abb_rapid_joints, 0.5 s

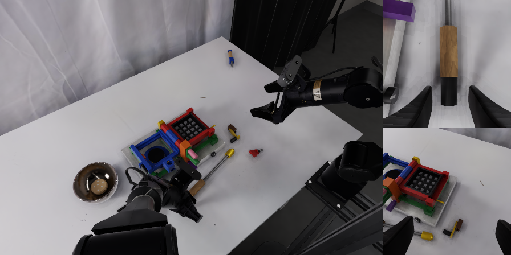R joints 16 48 -34 -1 28 1, 247 -194 227, 74 29 -60, 38 -92 2, 92. L joints -33 98 -38 -52 27 96, 222 84 25, 6 -42 -91, -98 -17 2, 39. Camera 0 227 697, 49 -37 -79, -60 -80 0
T_ROB_R: MoveAbsJ [15.9,48.3,-34.4,-1.4,28.4,1.3], vmax, fine, tool0;
T_ROB_R: g_MoveTo 91.7;
T_ROB_L: MoveAbsJ [-32.8,97.8,-38.1,-51.7,26.9,95.6], vmax, fine, tool0;
T_ROB_L: g_MoveTo 39.2;

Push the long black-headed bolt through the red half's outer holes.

T_ROB_R: MoveAbsJ [15.9,48.3,-34.4,-1.4,28.5,1.3], vmax, fine, tool0;
T_ROB_R: g_MoveTo 91.4;
T_ROB_L: MoveAbsJ [-33.5,99.0,-37.3,-54.9,24.3,98.5], vmax, fine, tool0;
T_ROB_L: g_MoveTo 38.5;
